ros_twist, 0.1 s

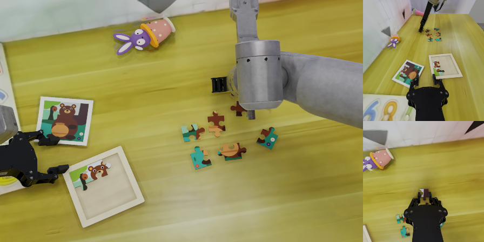R 548 -123 18, 42 -4 -91, -11 -99 -1, 27. L 476 203 20, 17 -81 -57, -98 -20 -1, 46. Camera 120 54 886, 40 -8 -91, -19 -98 0

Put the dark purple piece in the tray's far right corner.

right_twist: {linear: {x: 0.004, y: 0.000, z: 0.009}, angular: {x: 0.01, y: -0.03, z: 0.00}}
right_gripper: {position: 0.022}
left_twist: {linear: {x: 0.000, y: 0.000, z: 0.000}, angular: {x: 0.00, y: 0.00, z: 0.00}}
left_gripper: {position: 0.045}
